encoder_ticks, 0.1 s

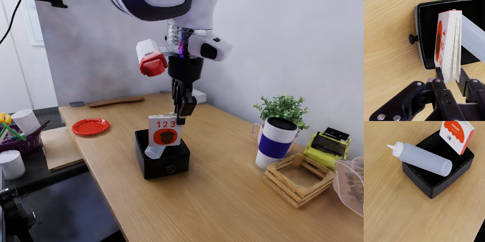R joints 20 16 -16 -129 24 149 10, 563 48 176, 9 14 -99, 43 89 16, 25. Camera 275 -263 374, 62 65 -44, 75 -66 9
2271,2226,1866,580,2316,3739,2162,25

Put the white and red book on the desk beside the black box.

2285,2207,1848,565,2276,3719,2204,0
